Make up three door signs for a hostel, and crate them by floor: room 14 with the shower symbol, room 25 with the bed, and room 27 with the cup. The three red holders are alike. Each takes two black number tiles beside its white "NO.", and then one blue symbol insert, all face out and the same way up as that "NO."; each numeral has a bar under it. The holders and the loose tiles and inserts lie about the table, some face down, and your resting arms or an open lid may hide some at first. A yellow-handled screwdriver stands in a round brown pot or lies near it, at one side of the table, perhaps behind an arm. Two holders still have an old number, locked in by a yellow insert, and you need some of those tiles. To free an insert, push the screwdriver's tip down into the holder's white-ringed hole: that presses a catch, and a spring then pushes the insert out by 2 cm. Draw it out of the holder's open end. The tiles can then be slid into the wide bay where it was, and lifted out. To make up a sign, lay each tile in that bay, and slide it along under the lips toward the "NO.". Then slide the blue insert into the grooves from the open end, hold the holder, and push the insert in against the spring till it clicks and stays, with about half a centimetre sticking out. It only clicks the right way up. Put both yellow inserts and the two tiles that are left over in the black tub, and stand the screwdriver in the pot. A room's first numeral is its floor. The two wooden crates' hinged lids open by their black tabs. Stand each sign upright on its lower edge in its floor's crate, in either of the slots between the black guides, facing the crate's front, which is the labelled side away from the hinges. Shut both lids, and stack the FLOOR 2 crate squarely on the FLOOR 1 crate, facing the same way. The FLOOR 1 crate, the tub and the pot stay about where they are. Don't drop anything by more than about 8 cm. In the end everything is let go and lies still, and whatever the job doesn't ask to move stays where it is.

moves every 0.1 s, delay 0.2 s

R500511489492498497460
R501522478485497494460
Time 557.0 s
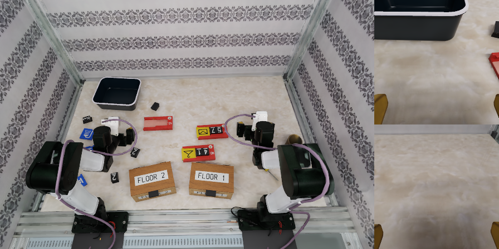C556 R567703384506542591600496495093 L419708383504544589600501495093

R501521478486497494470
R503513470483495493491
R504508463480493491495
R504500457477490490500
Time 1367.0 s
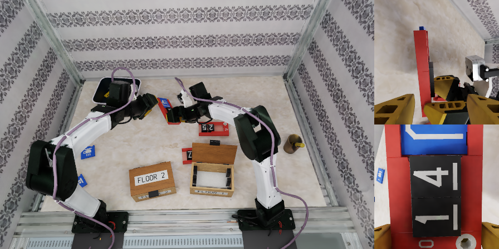C556 R478701387422562511559567544070 L462678390556559558565425514044

R500493505503503500490 L501523501497500503500
R500493505503503500490 L499523502497500503500
R500493504503502499490 L498523502497500503500
R500494503503502499490 L498524501496500503500
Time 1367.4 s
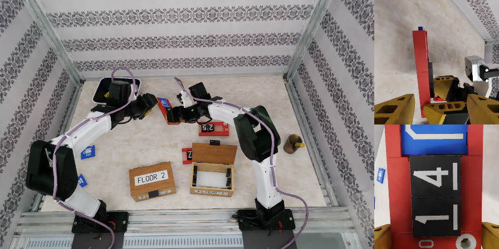C556 R478701387422562512560567544070 L462678390556559559565425514044

R500494502 L498524501496500503500
R500493501 L498524501496500503500
R500493501 L498524501496500503500
R500493500 L498522500496500503500
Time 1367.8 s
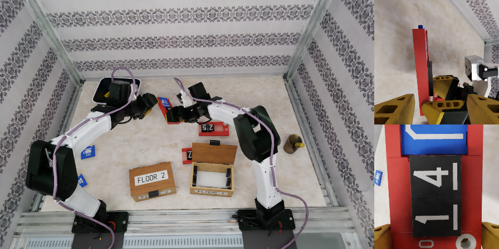C556 R478701388423563514561566543070 L462678390556559559565425514044

R500493500 L498514499498500503500
R500494500 L498505500
R500496499
R500500499
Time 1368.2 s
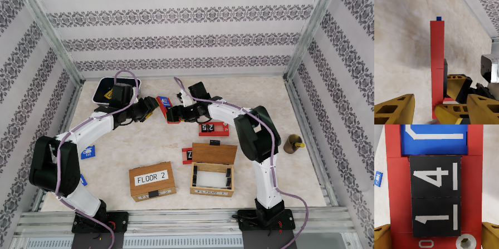C556 R478700388423562515561566544070 L462683390555562556566427517044

hold
R500502499
R500502499
R500502499
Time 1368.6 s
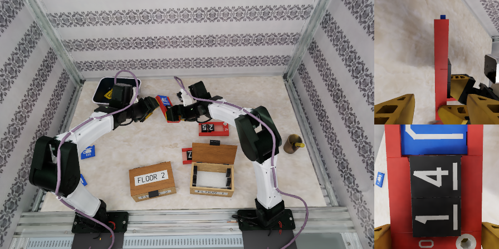C556 R478699388423562515561566544070 L462684390555562556567427516044

R500502499
R500502499
R500502500
R500502499
hold
R500502500 L505502505500500499500
R500502500 L510504510501500498500
L514509513
L515511514
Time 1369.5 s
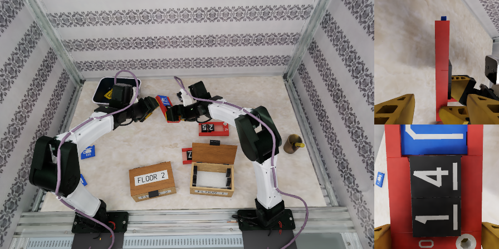C556 R478699388423562515561566544070 L462684391554562556567427516044

L513507513500499498500
L510502513
L508497512501499497500
L507495512501499497500
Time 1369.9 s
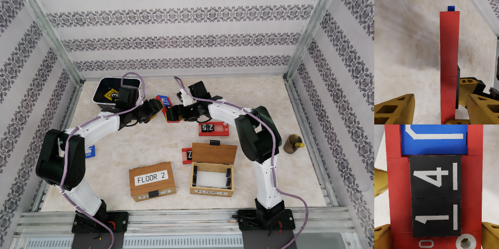C556 R478699388423562515561566544070 L466690392555563554568428515044

L508494512
L509495512
L510495513501499498500
L509494512
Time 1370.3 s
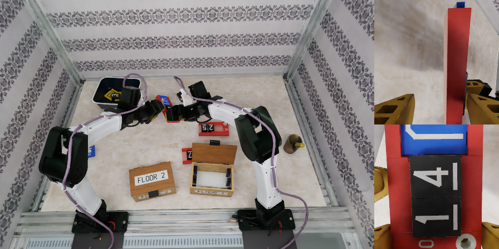C556 R478699388423562515561566544070 L467692393555564554568428516044

L507491511501498498500
L505490510501498497500
L504489510501498497500
L504489510501498497500
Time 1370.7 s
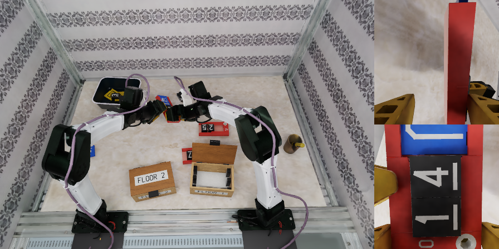C556 R478699388423562515561566544070 L468694394555564553568429516044

L504489510501498497500
L503492507
L501497503
hold
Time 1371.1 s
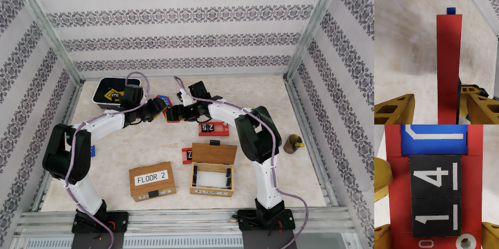C556 R478699388423562515561566544070 L469691396555562555567427516044

hold
hold
hold
hold
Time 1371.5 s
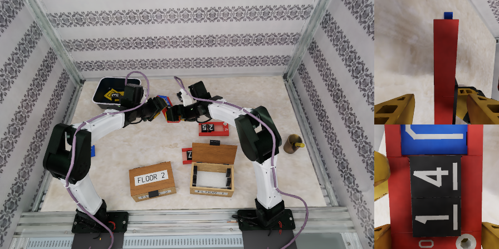C556 R478699388423562515561566544070 L469691396555563555566427517044

L500499500501501500464
L500499500501501500464
L500499500501501500481
L499500500500500501493
L499500500500500501493
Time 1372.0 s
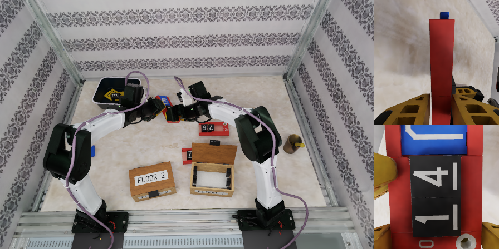C556 R478699388423562515561566544070 L469691396556562555566427516016

L499500500500500500493
hold
hold
R500501500500500500522
R500501500499500500522
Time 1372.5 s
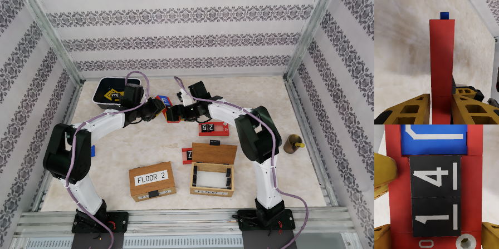C556 R478699388423562515561566544070 L469691396556562555566427516016

R500501500499500500515
R501503498
R502506498
R502506498
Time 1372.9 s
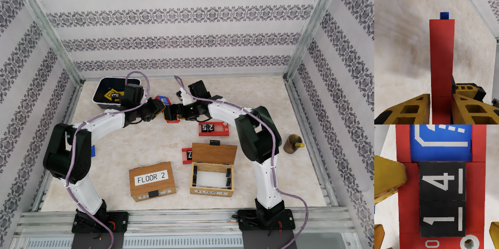C556 R478697389422561515560566545091 L469691396555563555566427517016

R511503495497500498500
R519500491496499498500
R528493489496499497500
R534487487495500497500
R536481486496500498500
R528479485497500499500
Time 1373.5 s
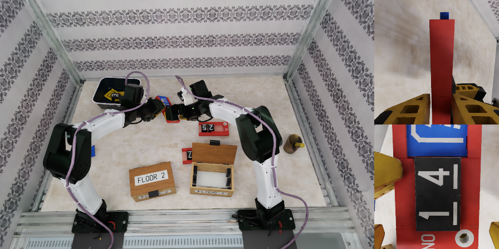C556 R482698388423562513560566545091 L469691396555563555566427517016

R522481486498500499500
R518486488498501498500
R517491489497502498500
R512495490497502498500
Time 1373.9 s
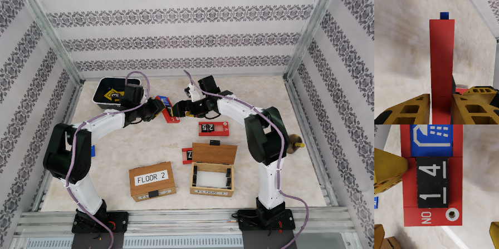C556 R487692389422561515560566545091 L469691396555563555566427517016

R507497490497501498500
R503500489
R502501490
R500502491
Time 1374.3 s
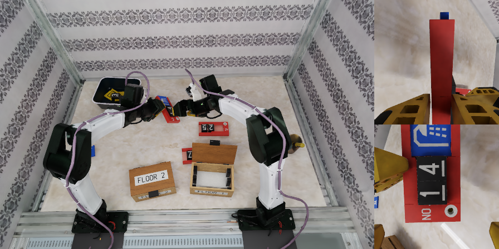C556 R488691389423561515561566544091 L469691396555563555566427517016

R499503491
R500503491
R501503492
R503503493
R503503494
R503503494
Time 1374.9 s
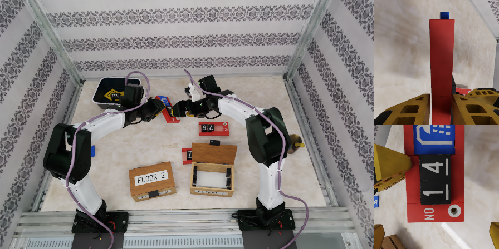C556 R487691388422561514560566545091 L469691396555563555566427517016

R503502494
R503501495
R503498497
R503496499
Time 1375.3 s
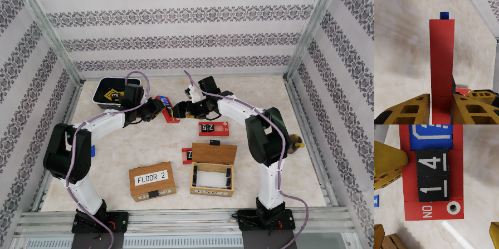C556 R487693387423563513561567542091 L469691396555563555566427517016

R502495499
R501497499
hold
R501502499
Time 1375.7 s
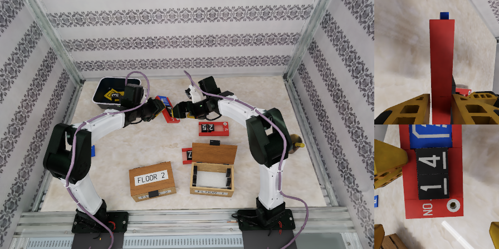C556 R488692386423563514562566543091 L469691396555563555566427517016

hold
hold
hold
hold
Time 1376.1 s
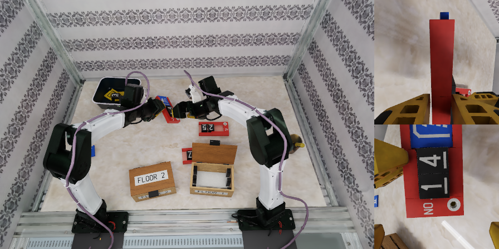C556 R488692386424563514562566542091 L469691396555563555566427517016

R493503503502499502500
R486506506503499502500
R481510507503499503500
R479513508503499502500
R481517510
R484522511
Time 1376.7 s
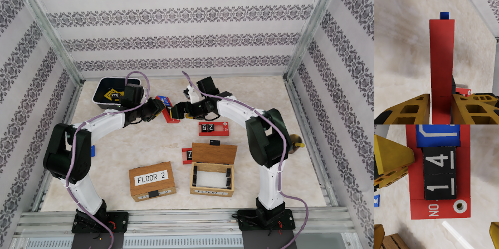C556 R484691385423562514561566544091 L469691396555563555566427517016

R488520512
R489517512
R489515512501500501500
R487516511
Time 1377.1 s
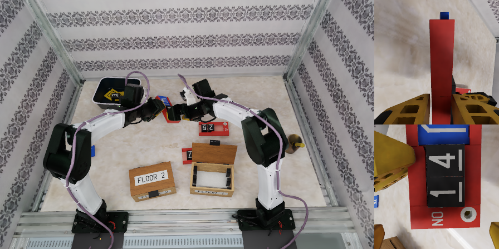C556 R482694385423562513561566544091 L469691396555563555566427517016

R486517510
R487515511
R489511512
R491509512
